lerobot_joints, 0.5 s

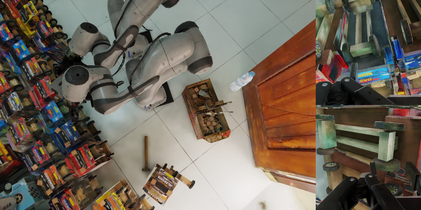R joints -2 -52 53 -166 60 168 75, 385 40 323, 73 18 -66, 64 17 75, 44. L joints 1 -64 8 -161 6 126 8, 348 250 389, 47 1 -88, 3 100 3, 88. Camera 13 528 1229, -7 -20 -98, -95 30 1
{"right_j1.pos": -1.8, "right_j2.pos": -51.8, "right_j3.pos": 53.4, "right_j4.pos": -166.2, "right_j5.pos": 60.0, "right_j6.pos": 167.8, "right_j7.pos": 75.2, "right_grip.pos": 50, "left_j1.pos": 1.2, "left_j2.pos": -63.6, "left_j3.pos": 8.2, "left_j4.pos": -161.3, "left_j5.pos": 5.7, "left_j6.pos": 125.9, "left_j7.pos": 7.5, "left_grip.pos": 100}

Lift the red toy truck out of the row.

{"right_j1.pos": -7.6, "right_j2.pos": -40.5, "right_j3.pos": 60.3, "right_j4.pos": -161.3, "right_j5.pos": 61.1, "right_j6.pos": 177.0, "right_j7.pos": 75.2, "right_grip.pos": 51, "left_j1.pos": 1.2, "left_j2.pos": -63.6, "left_j3.pos": 8.2, "left_j4.pos": -161.3, "left_j5.pos": 5.7, "left_j6.pos": 125.9, "left_j7.pos": 7.5, "left_grip.pos": 100}
